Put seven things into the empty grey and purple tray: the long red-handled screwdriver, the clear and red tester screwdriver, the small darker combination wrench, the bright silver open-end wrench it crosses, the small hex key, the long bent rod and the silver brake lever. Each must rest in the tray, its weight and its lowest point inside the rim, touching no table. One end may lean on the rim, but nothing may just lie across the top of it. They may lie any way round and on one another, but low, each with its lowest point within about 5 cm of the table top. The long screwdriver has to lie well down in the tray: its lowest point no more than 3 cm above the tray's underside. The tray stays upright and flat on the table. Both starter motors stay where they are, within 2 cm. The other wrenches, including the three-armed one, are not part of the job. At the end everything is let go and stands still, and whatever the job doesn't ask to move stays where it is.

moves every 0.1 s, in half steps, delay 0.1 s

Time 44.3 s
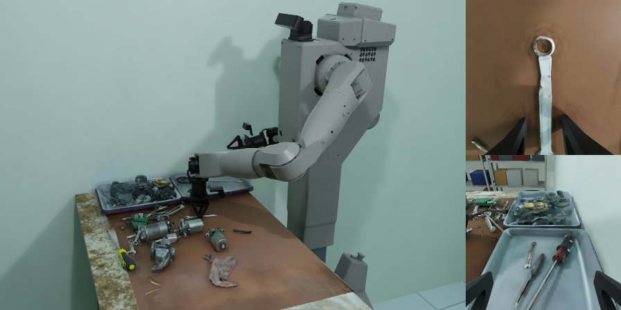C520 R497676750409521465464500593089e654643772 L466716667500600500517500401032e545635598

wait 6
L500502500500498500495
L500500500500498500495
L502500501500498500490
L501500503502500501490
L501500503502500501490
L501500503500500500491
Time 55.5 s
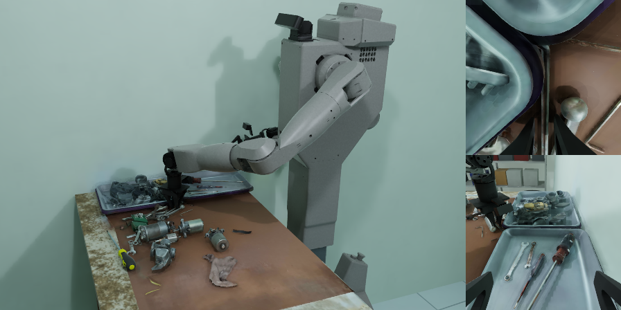C520 R497676750409521465465500593089e654643772 L440716683499600500590501457014e528639622

L500500500500500500494
L500498500500500500495
L498498499500500500495
L500500500500500500495
L500500500500500500495
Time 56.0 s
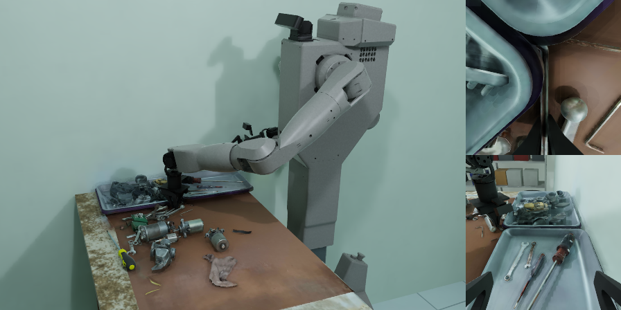C520 R497676750409521465465500593089e654643772 L440716683499600500590501457005e528639622

hold
L500500500500500500506
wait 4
L499490497492500504500
L499480496485500505500
L500474487478500509500
L501468485474500512500
L500468481481500510500
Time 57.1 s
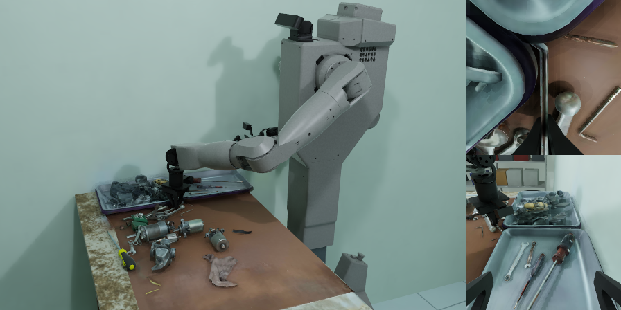C520 R497676750409521465465500593089e654643772 L441713682494599486590500457005e527637621

L502470475489500507500
L506474464495500502500
L506474460
L505458474
L504440489
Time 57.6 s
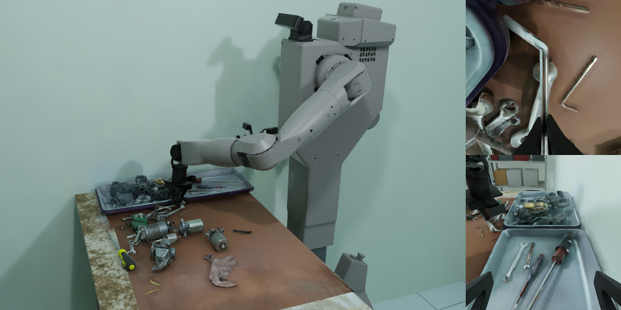C520 R497676750409521465465500593089e654643772 L444708675492598481590499457005e527633616

L515446524503508499500
L526462552503516497500
L531482556504518495500
L536494560505524493500
L540504561505528491500e490496509
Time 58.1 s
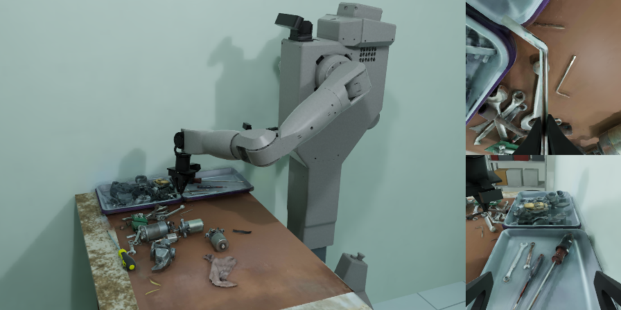C520 R497676750409521465465500593089e654643772 L448698684491598484584499446005e526630615

L535504551505524491500e490496509
L532500554506526494500
L529496561508530494500
L522494546506522496500
L526498552506524494500
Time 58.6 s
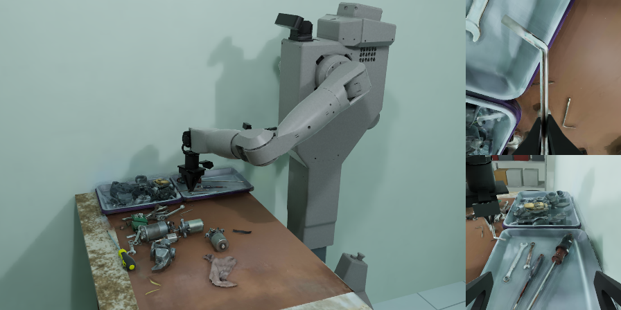C520 R497676750409521465465500593089e654643772 L457700697495599490569496428005e525631617

L532500558506530494500
L528502546506524496500
L531502551506522496500
L534502559508526494500
L531502556508524496500
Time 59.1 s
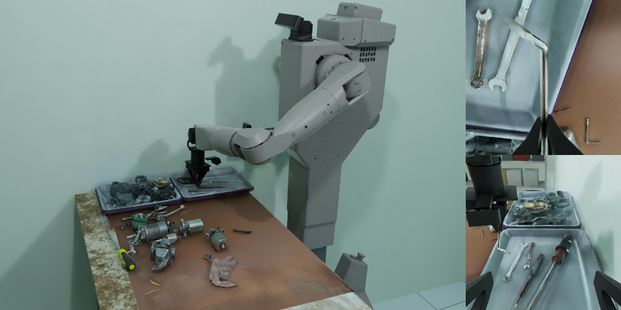C520 R497676750409521465465500593089e654643772 L462700709497600496552498414005e523632622

L534518554506520496500e505530527
L530532547503516497500e509538529
L530538540503512497500
L522528533503508497500
L510516519
